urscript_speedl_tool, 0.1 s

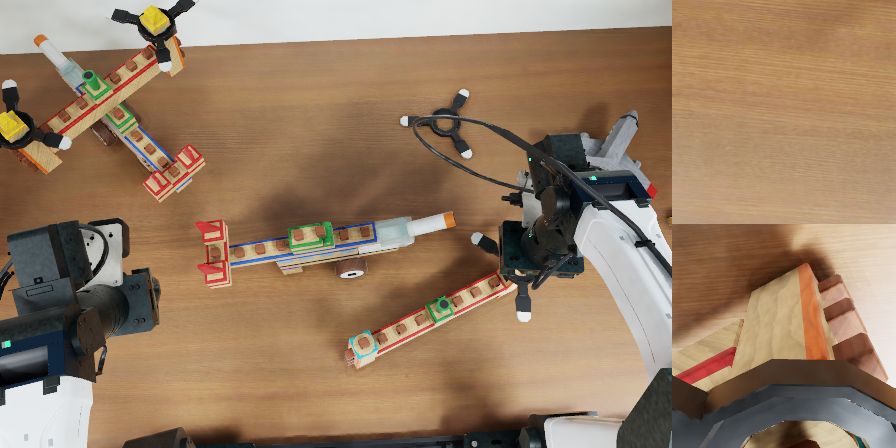R 264 769 237, -1 100 1, 100 1 -7, 56. L -263 685 174, -7 91 41, 99 0 16, 55. Camera 893, -1 93 36, 100 1 0

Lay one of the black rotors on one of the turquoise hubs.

speedl(in_tool([-0.005, 0.002, 0.014, -0.02, -0.07, 0.00]), a=5) # right
rq_move(216) # right
speedl(in_tool([0.000, 0.000, 0.000, 0.00, 0.00, 0.00]), a=5) # left
rq_move(107) # left
